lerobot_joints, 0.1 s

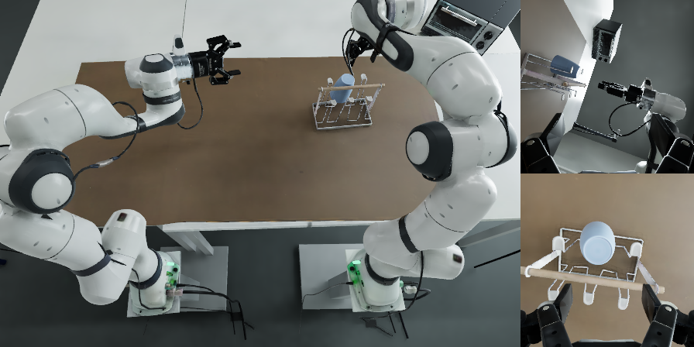R joints -19 17 26 -84 -8 99 -3, 644 -357 262, 0 1 -100, 22 -98 -1, 74. L joints 74 18 -104 -120 -88 145 14, 591 61 342, 35 -92 -19, 31 -8 95, 87. Camera -149 -3 1074, 41 1 -91, -1 -100 -1
{"right_j1.pos": -19.1, "right_j2.pos": 16.5, "right_j3.pos": 26.4, "right_j4.pos": -83.6, "right_j5.pos": -7.6, "right_j6.pos": 99.1, "right_j7.pos": -3.3, "right_grip.pos": 85, "left_j1.pos": 74.1, "left_j2.pos": 17.9, "left_j3.pos": -103.9, "left_j4.pos": -120.4, "left_j5.pos": -88.5, "left_j6.pos": 144.7, "left_j7.pos": 13.5, "left_grip.pos": 100}

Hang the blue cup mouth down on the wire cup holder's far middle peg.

{"right_j1.pos": -19.1, "right_j2.pos": 16.2, "right_j3.pos": 26.3, "right_j4.pos": -83.7, "right_j5.pos": -7.6, "right_j6.pos": 99.0, "right_j7.pos": -3.3, "right_grip.pos": 84, "left_j1.pos": 74.1, "left_j2.pos": 17.9, "left_j3.pos": -103.9, "left_j4.pos": -120.4, "left_j5.pos": -88.5, "left_j6.pos": 144.7, "left_j7.pos": 13.6, "left_grip.pos": 100}
